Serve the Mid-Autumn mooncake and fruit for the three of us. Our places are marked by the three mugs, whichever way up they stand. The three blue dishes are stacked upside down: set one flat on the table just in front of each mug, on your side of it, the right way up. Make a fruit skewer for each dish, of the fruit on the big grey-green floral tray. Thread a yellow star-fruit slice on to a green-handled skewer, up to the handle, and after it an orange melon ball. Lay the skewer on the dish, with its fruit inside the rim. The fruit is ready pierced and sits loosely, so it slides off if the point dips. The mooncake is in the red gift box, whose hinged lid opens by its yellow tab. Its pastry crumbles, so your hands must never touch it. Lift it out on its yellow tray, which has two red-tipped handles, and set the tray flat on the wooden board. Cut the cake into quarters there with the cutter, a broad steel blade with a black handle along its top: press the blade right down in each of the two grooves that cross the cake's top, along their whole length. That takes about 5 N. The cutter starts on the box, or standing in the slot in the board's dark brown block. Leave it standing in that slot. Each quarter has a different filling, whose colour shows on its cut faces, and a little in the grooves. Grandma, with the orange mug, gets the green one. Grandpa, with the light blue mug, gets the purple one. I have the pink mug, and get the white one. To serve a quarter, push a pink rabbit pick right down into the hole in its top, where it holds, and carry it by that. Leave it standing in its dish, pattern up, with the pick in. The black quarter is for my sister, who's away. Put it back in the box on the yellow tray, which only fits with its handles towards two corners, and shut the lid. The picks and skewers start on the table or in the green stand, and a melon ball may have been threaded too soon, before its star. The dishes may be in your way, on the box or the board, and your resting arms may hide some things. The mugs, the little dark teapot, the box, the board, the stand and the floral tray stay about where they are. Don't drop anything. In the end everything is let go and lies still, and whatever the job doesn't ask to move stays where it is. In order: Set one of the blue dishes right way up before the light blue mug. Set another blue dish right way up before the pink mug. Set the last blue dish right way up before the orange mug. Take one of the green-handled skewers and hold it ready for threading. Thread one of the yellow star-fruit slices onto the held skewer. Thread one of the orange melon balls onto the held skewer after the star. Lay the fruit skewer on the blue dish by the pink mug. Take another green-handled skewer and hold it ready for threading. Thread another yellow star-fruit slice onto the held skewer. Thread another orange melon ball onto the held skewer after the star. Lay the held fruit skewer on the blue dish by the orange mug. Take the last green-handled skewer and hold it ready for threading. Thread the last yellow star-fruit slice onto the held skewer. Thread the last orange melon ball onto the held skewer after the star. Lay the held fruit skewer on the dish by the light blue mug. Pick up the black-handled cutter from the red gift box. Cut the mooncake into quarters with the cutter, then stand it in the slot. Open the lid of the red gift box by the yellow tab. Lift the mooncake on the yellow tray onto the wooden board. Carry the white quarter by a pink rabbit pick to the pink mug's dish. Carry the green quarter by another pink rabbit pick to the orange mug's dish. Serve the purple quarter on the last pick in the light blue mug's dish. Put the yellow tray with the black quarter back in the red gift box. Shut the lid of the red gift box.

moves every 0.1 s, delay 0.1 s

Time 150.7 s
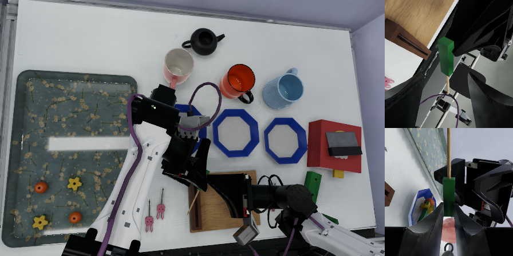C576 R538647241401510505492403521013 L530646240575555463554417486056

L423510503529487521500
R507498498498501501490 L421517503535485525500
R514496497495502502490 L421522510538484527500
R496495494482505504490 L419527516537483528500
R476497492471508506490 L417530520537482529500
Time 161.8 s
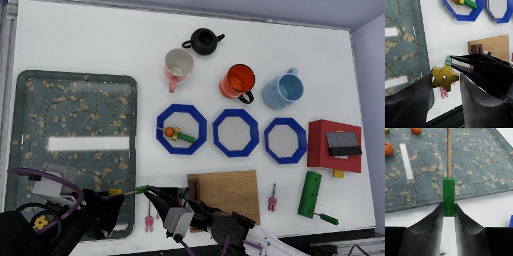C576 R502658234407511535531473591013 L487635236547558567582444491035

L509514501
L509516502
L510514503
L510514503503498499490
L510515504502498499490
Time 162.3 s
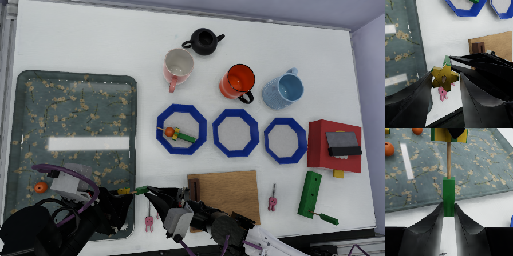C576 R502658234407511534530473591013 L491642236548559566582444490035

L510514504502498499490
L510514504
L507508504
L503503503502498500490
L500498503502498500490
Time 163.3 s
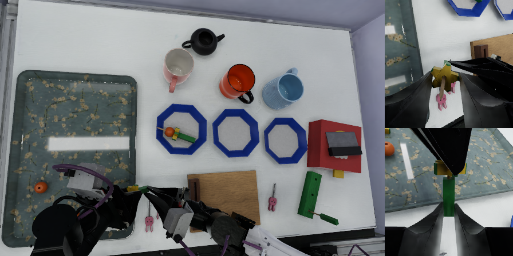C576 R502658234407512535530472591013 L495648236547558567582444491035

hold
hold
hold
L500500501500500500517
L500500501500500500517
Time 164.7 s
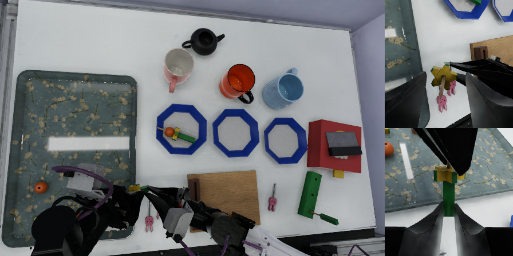C576 R502658234407512535531472591013 L495647237547557567582444491050

L482477477
L479466473
L475467473501506504500
L473475471499508507500
L465510471497511519500
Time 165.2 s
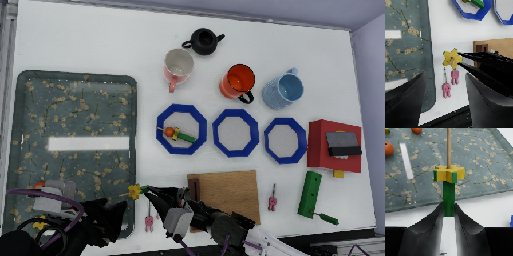C576 R502658234407511535531472591013 L482636230539557572585448496050

L459539471497514530500
L456560472495515537500
L452568474495515541500
L456556480497513537500
L460542487499511533500
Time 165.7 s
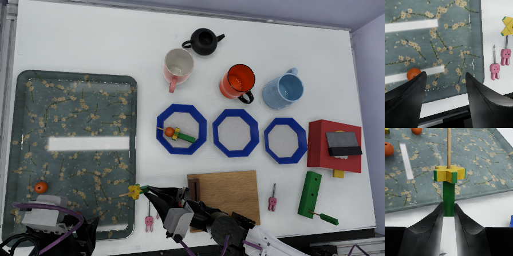C576 R502658234407511535531472591013 L467655220523574563597479490050

L471520496502508524500
L481508501503506516500
L489502503502504509500
L493502502501503505500
L496502501501502503500
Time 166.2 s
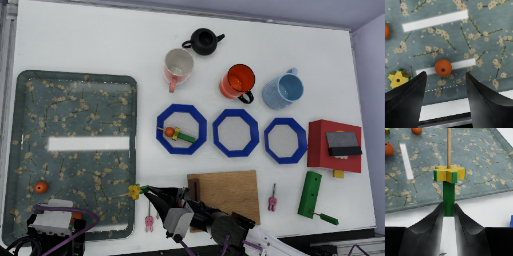C576 R502658234407511535531472591013 L461659219512576564599498484050

L497502500500502502500
L498502500
hold
hold
hold
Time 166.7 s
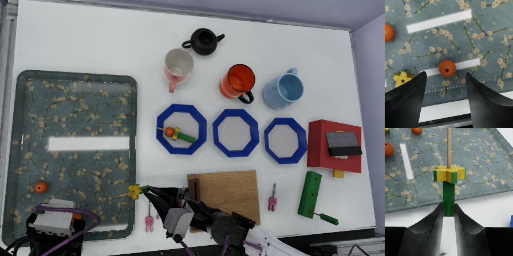C576 R502658234407511535531472591013 L460660219512576563598500482050

hold
hold
L501506500
L500510500
L500515500
L499516501
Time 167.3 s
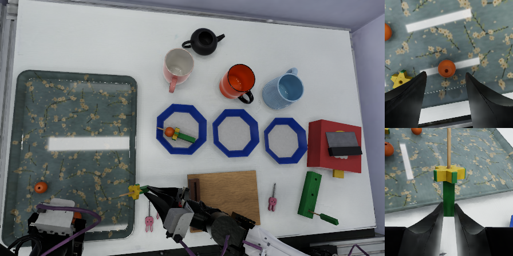C576 R502658234407511535531472591013 L460663219512577563598499482050

L499514502
L499512503
L498509504
L498509503
L499509503
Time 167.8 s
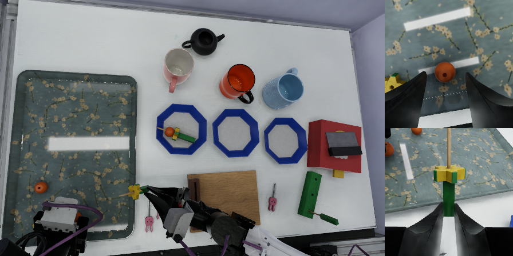C576 R502658234407511535531472591013 L460668219512577562598499482050

L499510503
L499506503
L499502503
L499499503
L500498502
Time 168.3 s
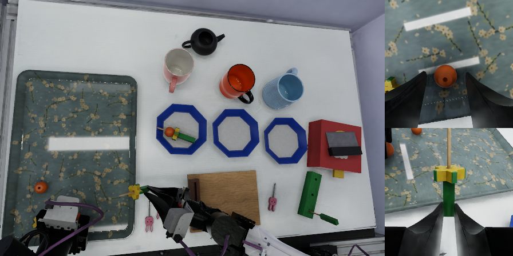C576 R502658234407511535531472591013 L460671219512577563598499482050

L500499502
hold
hold
hold
hold
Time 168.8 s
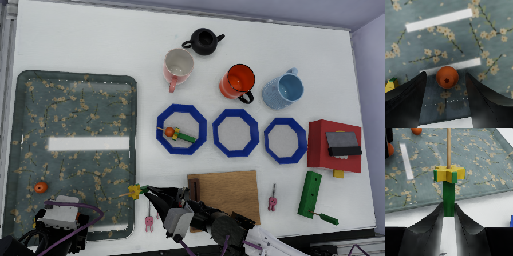C576 R502658234407511535531472591013 L459671219512577563598500482050

hold
L501500500501500500466
L501500500501500500466
L501500500501500500476
L502500500500500499490
L502500499500500499490
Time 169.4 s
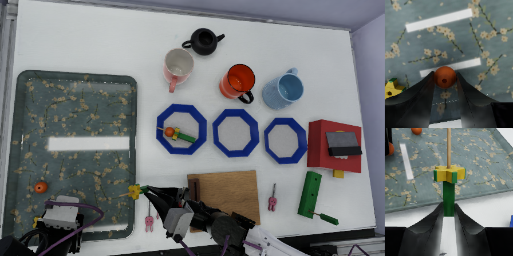C576 R502658234407511535531472591013 L459671219512577563598500482028

L501500499500500499490
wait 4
L502489500
L502477500
L510453503500499493490
L516431509501498487490
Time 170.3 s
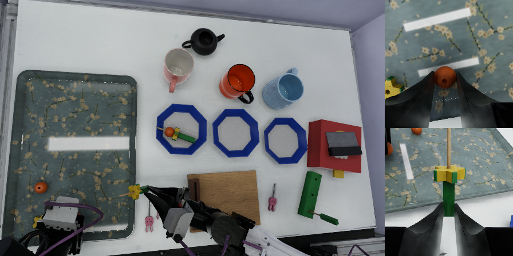C576 R502658234407511535531472591013 L460668219513577563598498482028

L532419514501496474490
L548419515499495462490
L557427512496494455490
L559432511494494452490
L551452508495494461490
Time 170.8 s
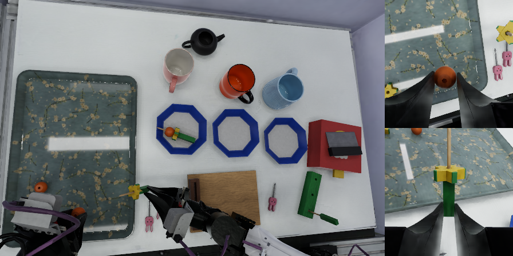C576 R502658234407511535531472591013 L471638227534565568593467485028

L544470505496495470490
L530485502497496481490
L517490502499497489490
L506492504500497495490
L502494504501498497490
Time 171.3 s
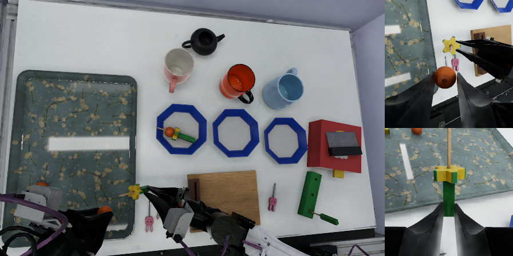C576 R502658234407511535531472591013 L482633228546558567583445491028

L502495504
L502495504
L502496503
L501497502
L500498501
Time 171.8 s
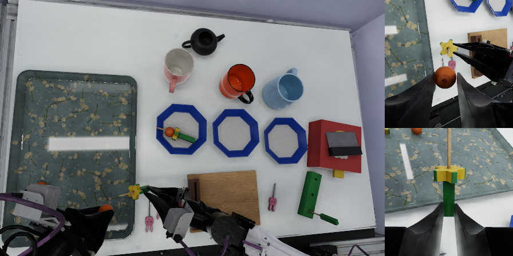C576 R502658234407511535531472591013 L482632229547557568582443492028

hold
hold
hold
L501499507
L503499513501500501490
L504500518
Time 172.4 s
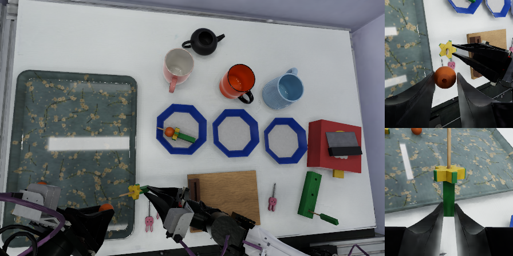C576 R502658234407511535531472591013 L483631230548556568582443489028

L502502520502498502490
L499506516500496502490
L498509512500495502490
L497512507498495502490
L497512505498495503490
